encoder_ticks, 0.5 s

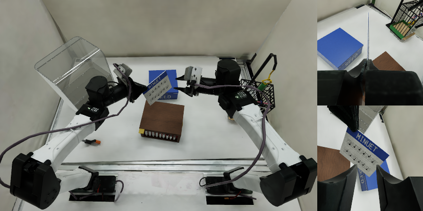R joints 19 77 71 -11 -51 -42, 333 -64 333, 31 93 -20, 87 -19 46, 33. L joints -21 75 52 16 32 -9, 350 72 289, 60 -79 -10, -77 -61 21, 2. Camera -80 2 882, 50 1 -87, 1 -100 -1
2259,2928,2851,1919,1464,1567,33,1811,2902,2640,2230,2416,1950,2

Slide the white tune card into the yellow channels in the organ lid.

2207,2976,3000,1537,1201,1153,42,1806,2775,2610,2138,2532,2232,0
